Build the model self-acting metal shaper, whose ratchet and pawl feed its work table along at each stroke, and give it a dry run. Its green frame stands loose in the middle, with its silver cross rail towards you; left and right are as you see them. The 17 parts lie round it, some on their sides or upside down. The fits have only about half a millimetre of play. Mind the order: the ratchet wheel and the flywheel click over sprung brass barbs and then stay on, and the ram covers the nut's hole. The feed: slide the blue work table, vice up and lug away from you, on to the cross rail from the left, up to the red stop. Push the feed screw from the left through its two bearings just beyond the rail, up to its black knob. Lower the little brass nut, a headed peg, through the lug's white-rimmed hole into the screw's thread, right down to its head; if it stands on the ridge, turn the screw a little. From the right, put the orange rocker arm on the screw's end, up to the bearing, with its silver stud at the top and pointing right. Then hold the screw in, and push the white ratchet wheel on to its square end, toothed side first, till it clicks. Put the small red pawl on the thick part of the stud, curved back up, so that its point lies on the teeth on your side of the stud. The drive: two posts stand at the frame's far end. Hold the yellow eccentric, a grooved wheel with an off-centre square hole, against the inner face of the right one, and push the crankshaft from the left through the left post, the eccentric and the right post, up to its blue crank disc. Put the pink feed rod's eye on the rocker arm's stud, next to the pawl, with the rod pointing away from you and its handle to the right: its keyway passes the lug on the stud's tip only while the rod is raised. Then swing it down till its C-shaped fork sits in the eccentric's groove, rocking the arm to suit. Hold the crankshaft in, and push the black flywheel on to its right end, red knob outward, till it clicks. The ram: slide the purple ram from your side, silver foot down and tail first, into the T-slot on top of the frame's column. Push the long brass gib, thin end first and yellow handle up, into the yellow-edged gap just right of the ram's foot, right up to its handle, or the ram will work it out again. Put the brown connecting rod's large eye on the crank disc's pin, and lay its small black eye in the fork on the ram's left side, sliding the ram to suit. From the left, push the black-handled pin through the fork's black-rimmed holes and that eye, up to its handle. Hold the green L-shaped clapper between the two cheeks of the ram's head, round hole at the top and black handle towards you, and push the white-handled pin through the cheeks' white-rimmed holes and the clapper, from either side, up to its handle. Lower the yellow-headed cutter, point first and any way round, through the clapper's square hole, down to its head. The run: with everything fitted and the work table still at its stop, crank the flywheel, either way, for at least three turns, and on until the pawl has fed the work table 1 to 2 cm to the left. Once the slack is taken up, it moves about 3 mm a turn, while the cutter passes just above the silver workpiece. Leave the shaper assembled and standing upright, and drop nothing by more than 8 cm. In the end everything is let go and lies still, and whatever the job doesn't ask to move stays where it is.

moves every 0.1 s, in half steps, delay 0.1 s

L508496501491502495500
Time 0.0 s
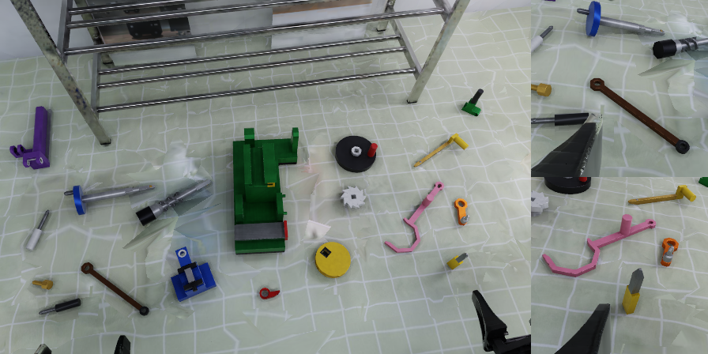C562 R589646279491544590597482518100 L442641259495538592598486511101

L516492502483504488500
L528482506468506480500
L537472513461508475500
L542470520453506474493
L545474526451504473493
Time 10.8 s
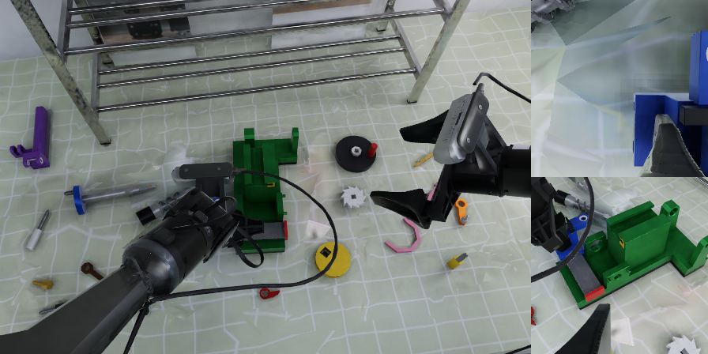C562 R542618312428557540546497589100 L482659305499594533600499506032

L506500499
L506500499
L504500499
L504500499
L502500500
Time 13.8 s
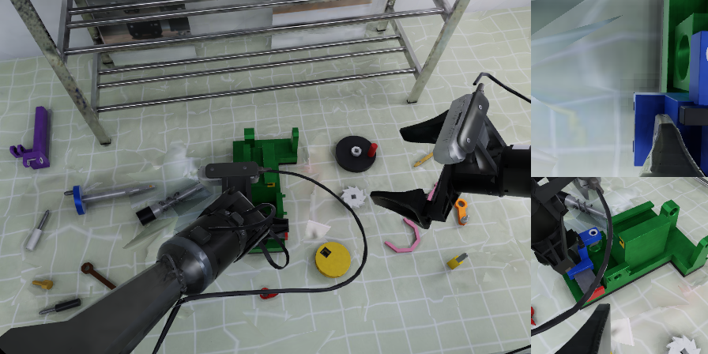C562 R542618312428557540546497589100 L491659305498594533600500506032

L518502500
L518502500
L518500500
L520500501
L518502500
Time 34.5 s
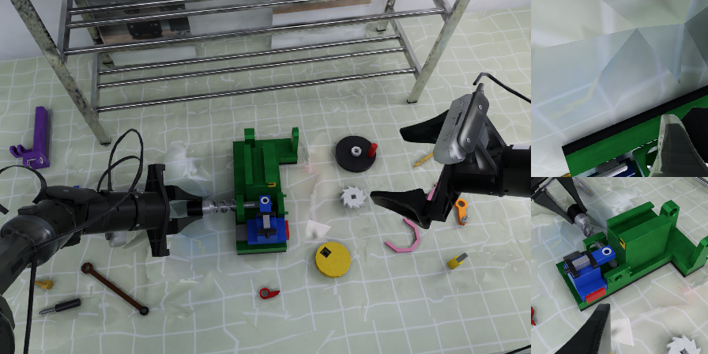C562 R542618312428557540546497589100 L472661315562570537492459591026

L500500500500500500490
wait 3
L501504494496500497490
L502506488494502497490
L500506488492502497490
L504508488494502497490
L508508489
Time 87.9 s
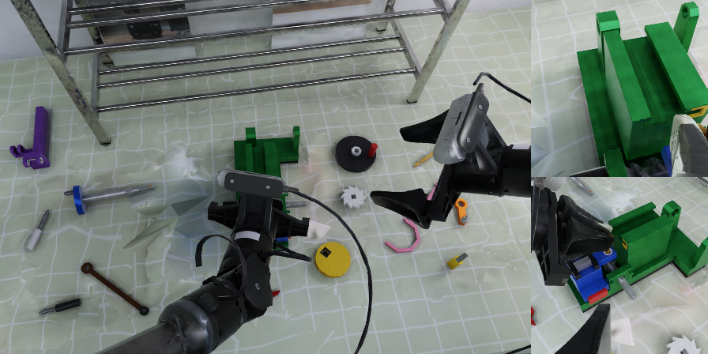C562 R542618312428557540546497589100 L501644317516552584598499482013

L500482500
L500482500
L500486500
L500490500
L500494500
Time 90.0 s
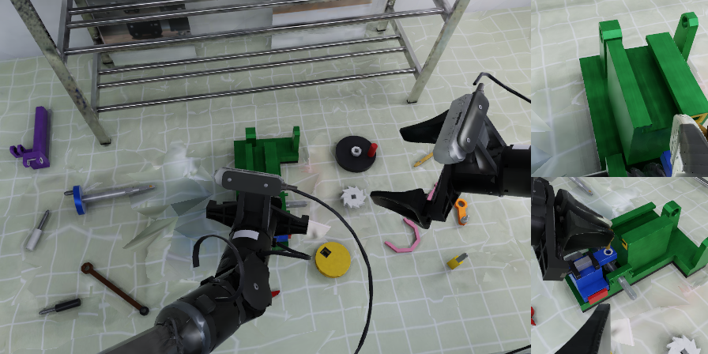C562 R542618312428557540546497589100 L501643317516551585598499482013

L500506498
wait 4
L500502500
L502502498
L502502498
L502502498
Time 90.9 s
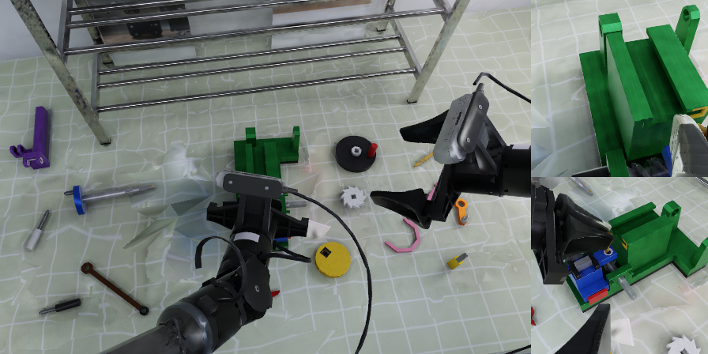C562 R542618312428557540546497589100 L501644317516551584598499482013

L502504498
L502504500
L500506502
L498508502
L500508500
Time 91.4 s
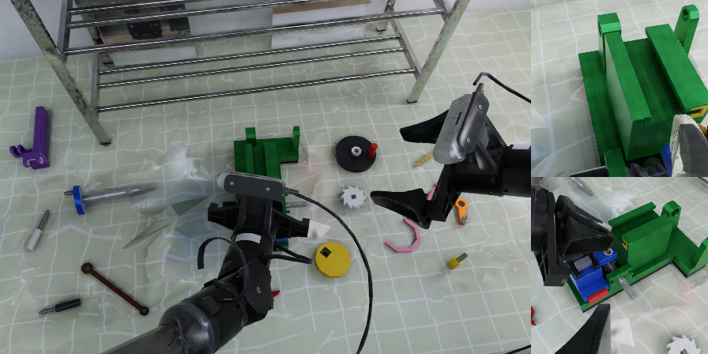C562 R542618312428557540546497589100 L501644317516551585598499482013

L502508500
L500510500
L498510502
L498510500
L498512500
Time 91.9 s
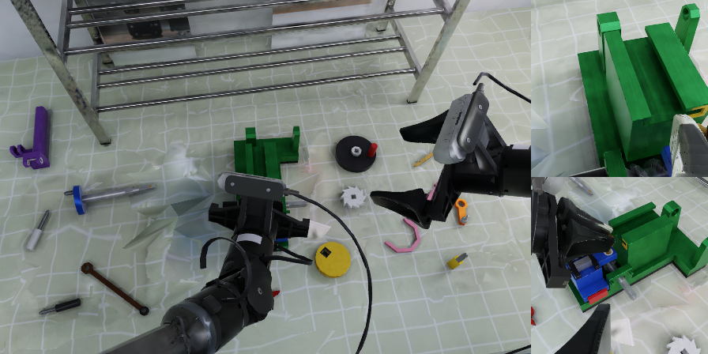C562 R542618312428557540546497589100 L501645317516551585598500482013

L498510500
L498508500
L496506499
L496504499
L498504500
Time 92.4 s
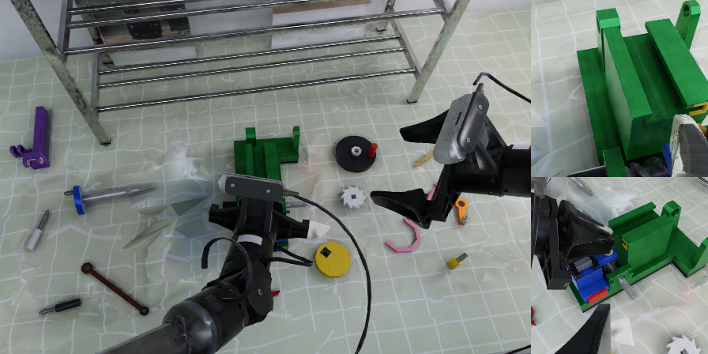C562 R542618312428557540546497589100 L501646317516551585598499482013

L498504500
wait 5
L500500498498500500509
L500498498
L500502500
L500504500
L500508500
L500510500
L500512498
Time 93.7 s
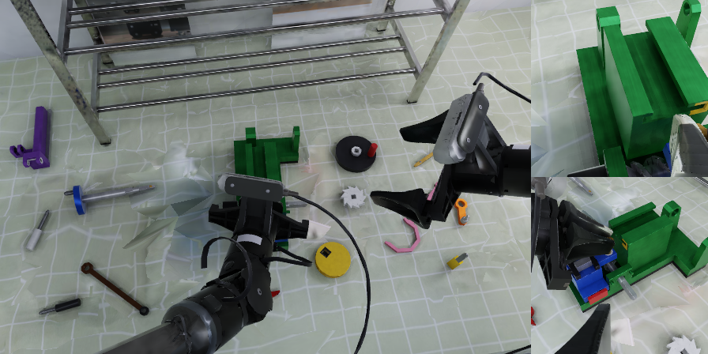C562 R542618312428557540546497589100 L501646317516551584598499482014

L503510496
L503510496
L500510498
L498512500
L496512499
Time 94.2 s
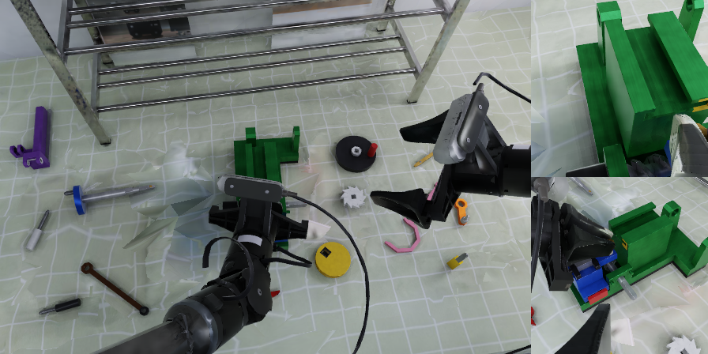C562 R542618312428557540546497589100 L501647317516551584598499482014

L498512500
L498512500
L498510500
L498508500
L498508500
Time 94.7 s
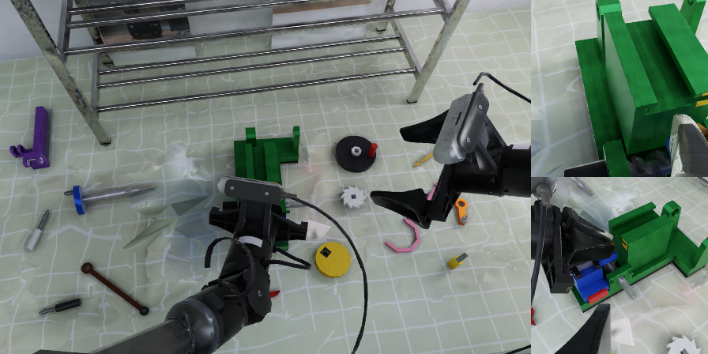C562 R542618312428557540546497589100 L501649317516552584598499482014

L498508500
L498506500
L498504500
hold
hold
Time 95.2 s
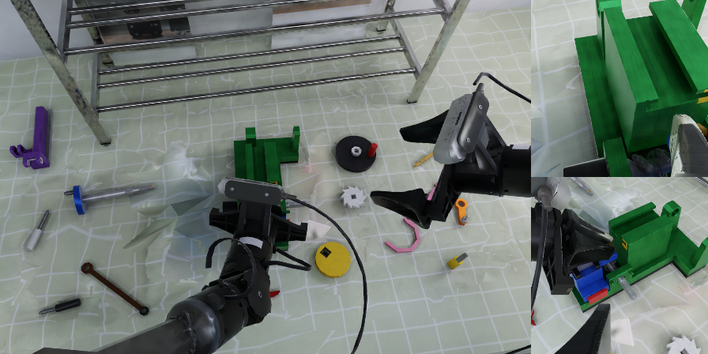C562 R542618312428557540546497589100 L501650317516552584598499482014

hold
L500500500500500500514
L502498500500500500509
L502494502
L503490504
L504490503
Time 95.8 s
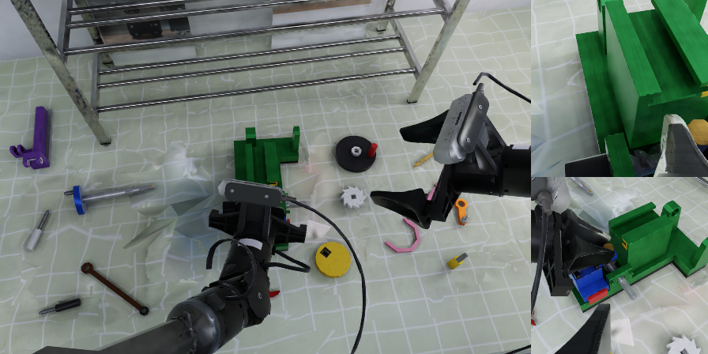C562 R542618312428557540546497589100 L501651317516552584598499482023

L504490503
L504490503
L503490504
L504492503
L504492503
L504492503
L504492503
L504492503
L502494502
L502494502
L500496502
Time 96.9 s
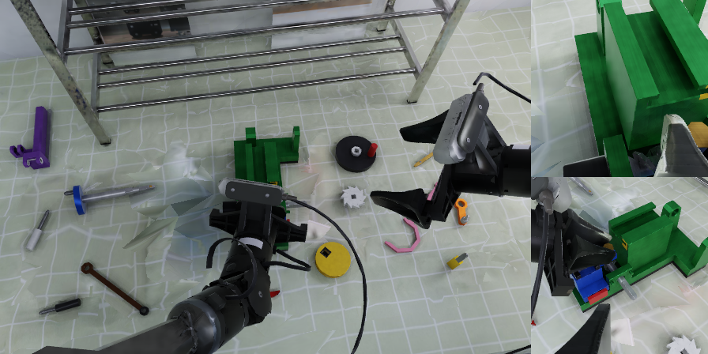C562 R542618312428557540546497589100 L501650317516552584598499482023

L500496500
hold
hold
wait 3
R507508511498514502500 L499494492
R515518522495526505500 L498490484
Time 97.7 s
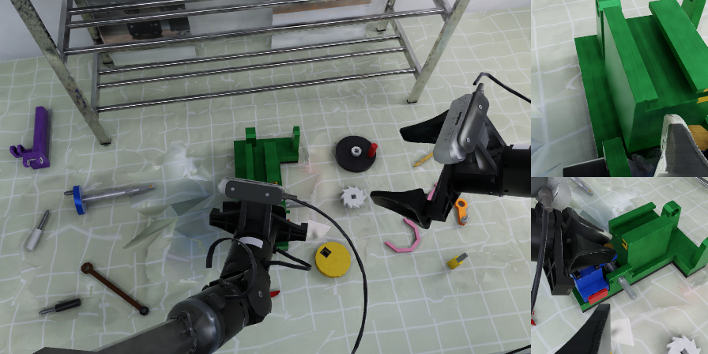C562 R542618312428557540546497589100 L501650317516552584598499482023

R535540539491550507490 L494482469
R554556547487566510490 L488482456
R575568542485576508470 L484484454497502504500
R588574534483580506474 L481484457495504505500
R599578517482580500460 L481492475489514507506
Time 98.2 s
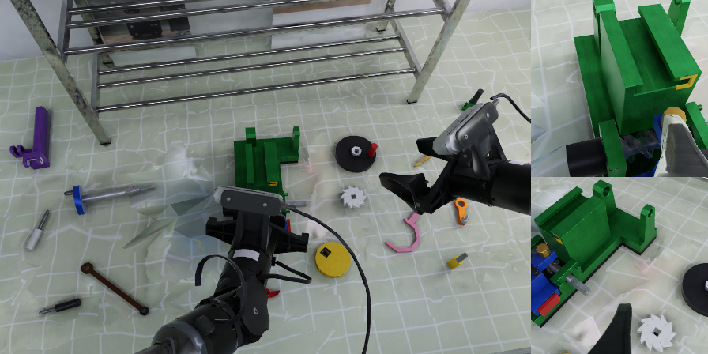C562 R551629319445559559576506565073 L501644311517551584598498481023

R608582504482578496471 L485500488485522510506
R613580485481574493480 L487504494480532512511
R617580471481572489493 L484500496480538512509
R615576456481568487500 L483484492483546510518
R612574448482562486500 L484472486487554510515
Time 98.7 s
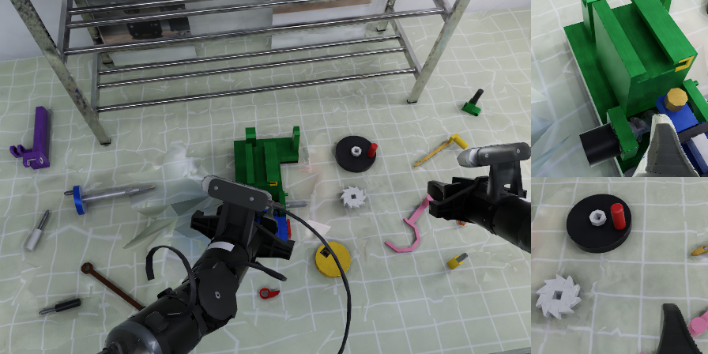C562 R573647318483570569598507516034 L498642308529561573594498465039

R590562457486548486500 L478460471492562513517
R568552471489536489500 L473454458494568513511
R536536487495520493500 L477458457499560510506
R517528496497506496500 L481464457499550508500
R506516499 L489482472499530506500
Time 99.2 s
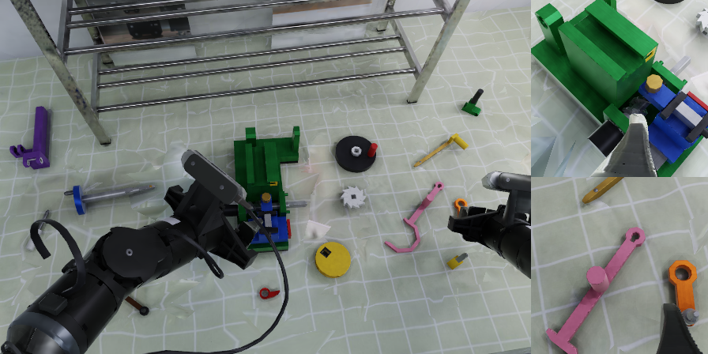C562 R588658312508576564599501487034 L493633303551567554573500432059

R502510498 L494494485499516504500
R503508496 L497500496500506502500
R503508494 L496502499
R503508494
R503508494
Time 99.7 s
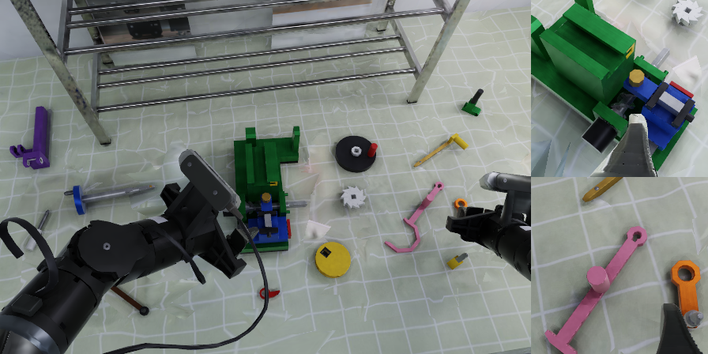C562 R588659312507576564599501488034 L492632301555567549566501425060

R503506496
hold
hold
hold
hold
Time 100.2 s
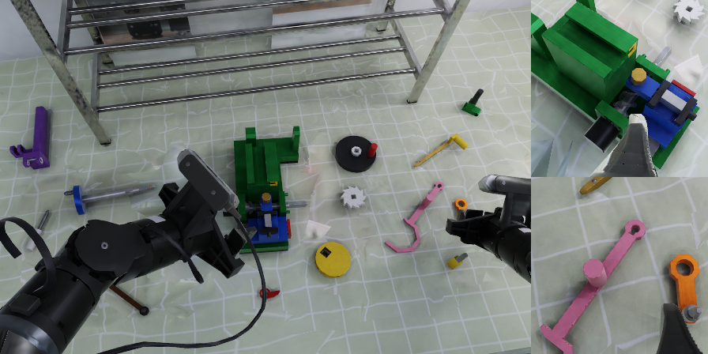C562 R588660311508577564599500488034 L492632301555568549566501425060

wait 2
R501514506500502500495
R502526512500502500495
R504530515
R502526514
R502520514
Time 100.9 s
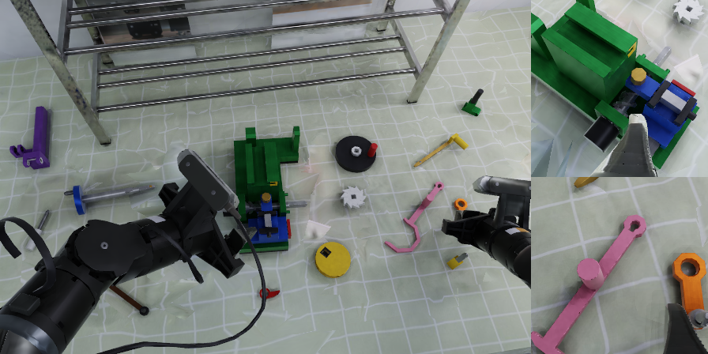C562 R588664313508577563599500487029 L492632301555568549566501425060

R502516512
R504512513
R504512513
R503506510
R502504512
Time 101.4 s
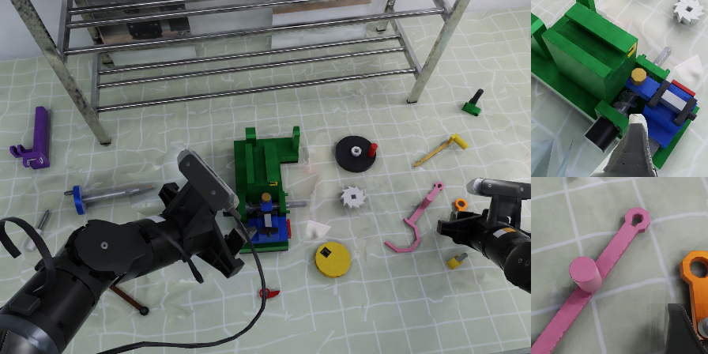C562 R588668314508578562599499488029 L492632301555568549566501425060

R502502512504500501500
R502500512
R503496510
R503494508
R503494506
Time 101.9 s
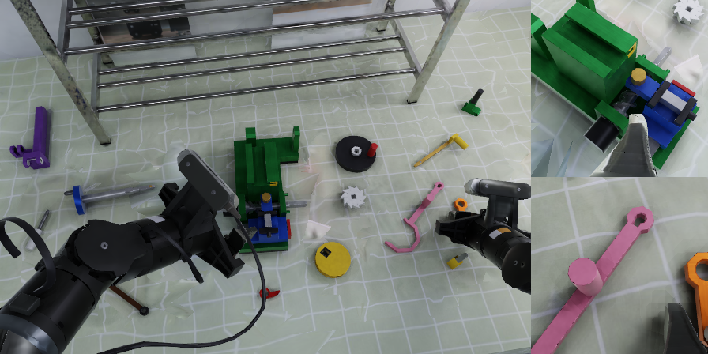C562 R588669315508577563599499489029 L492632301555568549566501425060

R503496506
R503496506
R501496506
R499496504
hold
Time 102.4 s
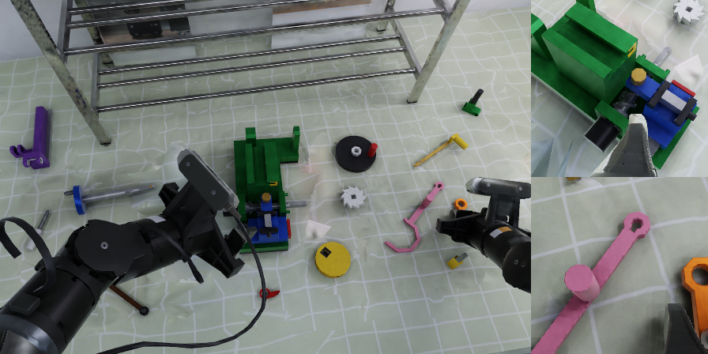C562 R589669316508577563599500488029 L492632301555568549566501425060

hold
hold
R500500500500502500472
R500500500500502500472
R500500500500500500487
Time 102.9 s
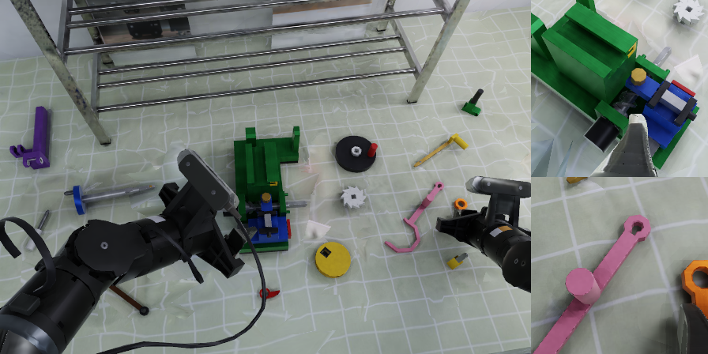C562 R589669316508577564599500487013 L492632301555568549566501425060

R500500500500500500490
R498500500500498500490
R498500500500498500490
hold
hold
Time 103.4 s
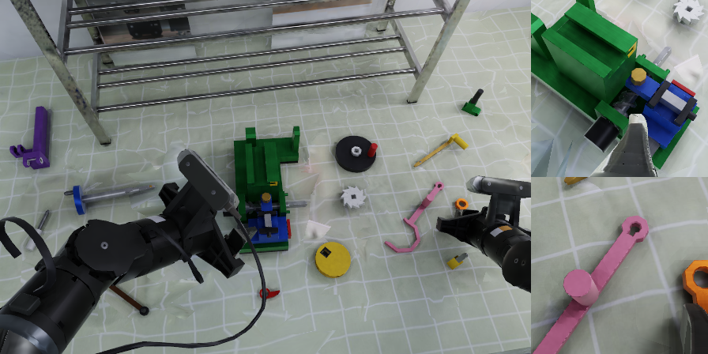C562 R589669316508577564599500487011 L492632301555568549566501425060

hold
hold
R506490499501502496490 L498514500500508514500
R512480500499504494490 L494528499503516527500
R508462499498506498490 L485550504506528549500
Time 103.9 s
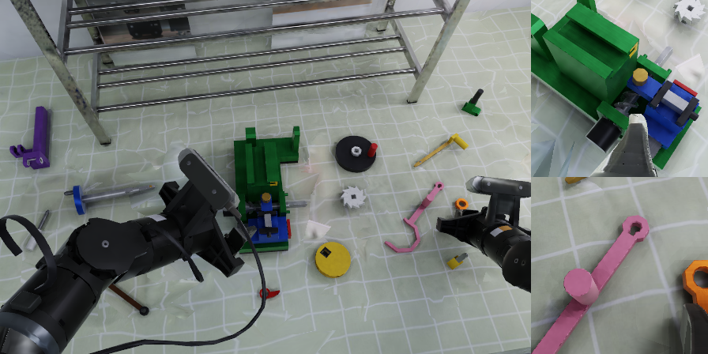C562 R590669316509577564599498487011 L492632301554569549564504424060

R500446500499506504490 L477566507508538566500
R456438510500506532490 L469566518512542576484
R417438521500508559490 L462562525516544579484
R387446528498514578490 L465550540518542575486
R380454527493518584490 L467542550521540571493
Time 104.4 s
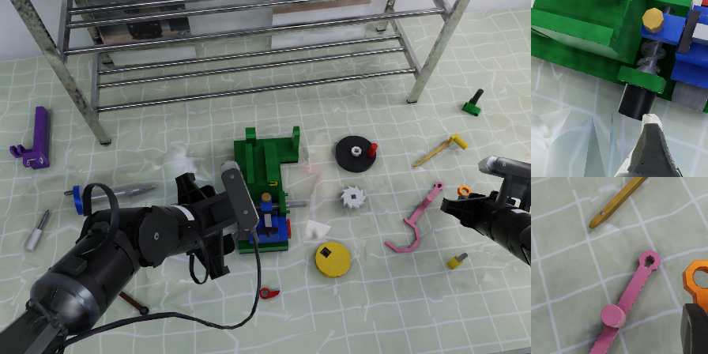C562 R584658319501578563597515480011 L487645304530586541532531411044

R378464520483520586490 L482542548516528548500
R379470516475522585490 L497546542512516528500
R382482507463520582490 L505530527509506511500
R383488499457518579490 L508512517508504503500
R388490491450518576490 L507498509
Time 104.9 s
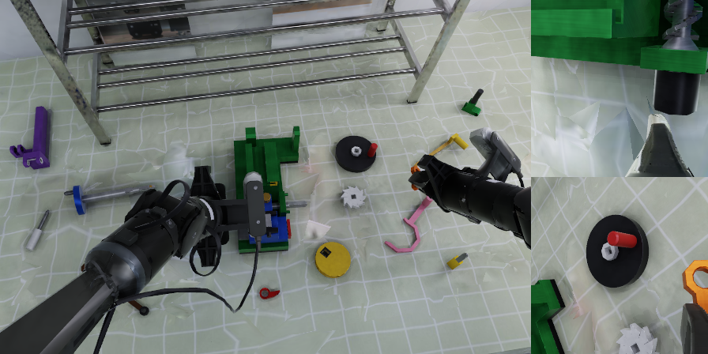C562 R562651324467576557568560459011 L483654311513589543508542410039

R393490488444516571490 L505494507
R397490483437518566490 L505494505
R400492479433516562490 L505496505
R407496472428516555490 L503496504
R411500468425514551490 L504496503
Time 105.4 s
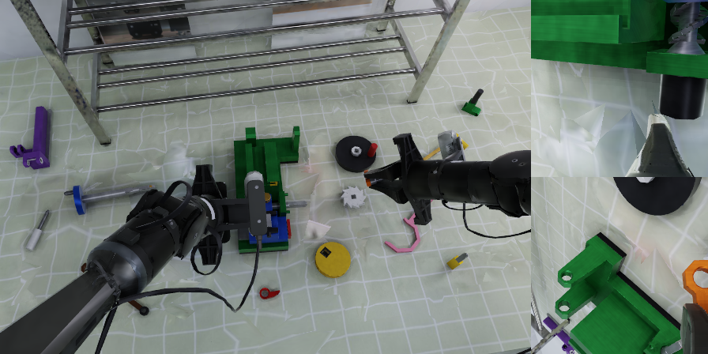C562 R542650324439572535529561426011 L484654312514588545508544411039

R416504465424512542490
R418508463425510537490
R424512468446506525490
R427512472466502516490
R450504481485498510490
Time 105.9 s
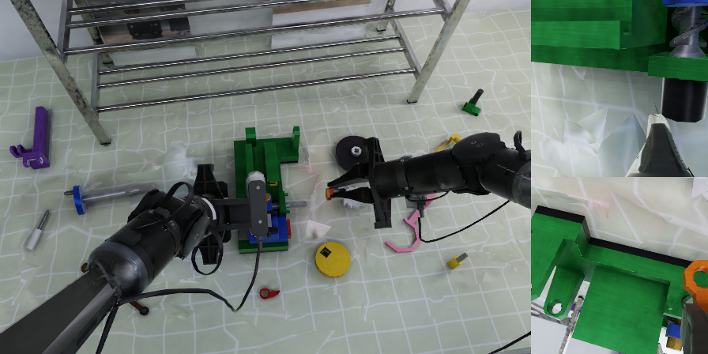C562 R527653319425565510509526404011 L484653312514588545507545411039

R469496488491500507490
R485494494495500505490
R490494497
R492494497
R492494497
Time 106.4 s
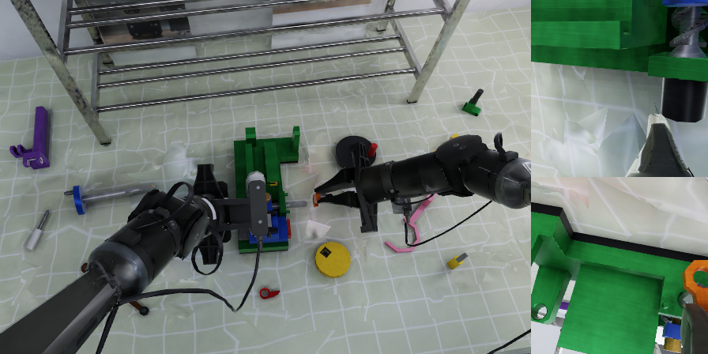C562 R522654318424564508509522403011 L484653312514588545507545411039

R493494495
R495496495
R495496495
hold
hold
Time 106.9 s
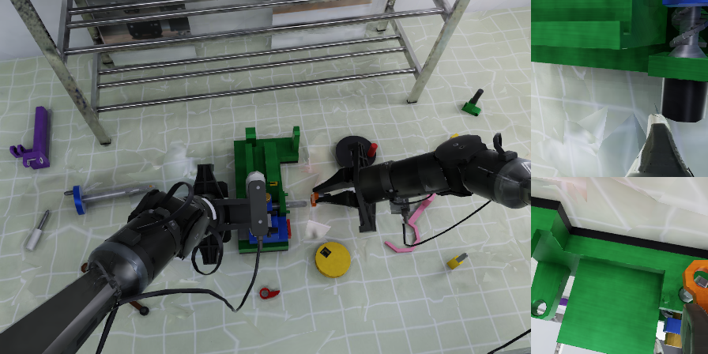C562 R522653317423563507509521403011 L484653312514588545507545411039

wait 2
L499512506
L501520510
L500520512
L500524512
L500522512
